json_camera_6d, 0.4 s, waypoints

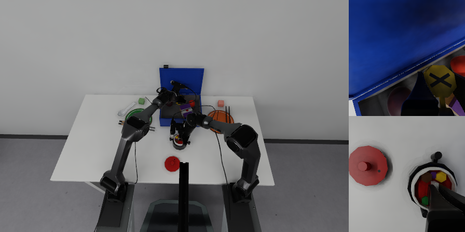R 35 127 1021, -27 53 80, 4 -83 56, 6. L 30 -116 1158, 32 -3 95, 86 42 -28, 43. Camera 988, -1 -55 -83
{"right": {"position": [0.035, 0.127, 1.021], "rotation": [-0.961, -0.185, -0.203, 0.041, -0.826, 0.562], "gripper": 0.006}, "left": {"position": [0.030, -0.116, 1.158], "rotation": [0.388, -0.907, -0.164, 0.863, 0.420, -0.282], "gripper": 0.043}}

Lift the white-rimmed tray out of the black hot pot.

{"right": {"position": [0.129, 0.143, 0.976], "rotation": [-0.951, -0.276, -0.138, 0.158, -0.820, 0.551], "gripper": 0.000}, "left": {"position": [0.008, -0.126, 1.081], "rotation": [0.386, -0.907, -0.169, 0.863, 0.420, -0.282], "gripper": 0.028}}
